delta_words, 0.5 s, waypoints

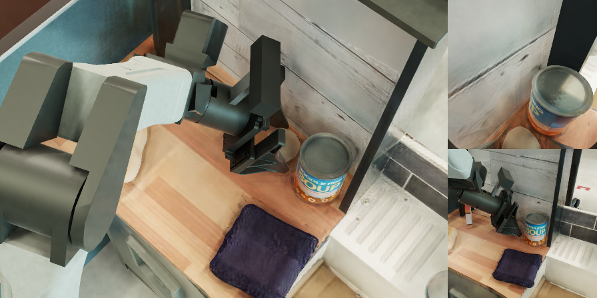R 76 781 394, 87 50 -5, -4 -3 -100, 63. Camera 803, 0 89 45, 100 0 0

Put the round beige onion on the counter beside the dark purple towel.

R left 2 down 4 away 3 ccw 1 tipleft 1 open 1
